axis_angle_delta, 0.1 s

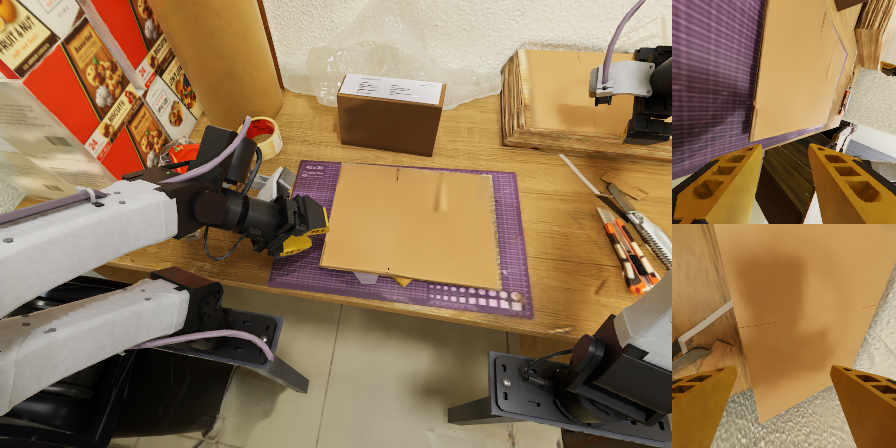R 481 -389 121, 43 -1 -90, 90 -4 43, 94. L 170 126 94, 24 -65 -72, 25 -68 69, 45. Camera -88 -7 581, 49 17 -85, 18 -98 -9

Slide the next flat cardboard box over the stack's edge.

right position: 0.0 0.0 -0.3; rotation: 0.41 0.91 0.00 0.3
left position: 2.7 -6.2 2.6; rotation: -0.92 -0.38 0.02 7.5; gripper: 4.4
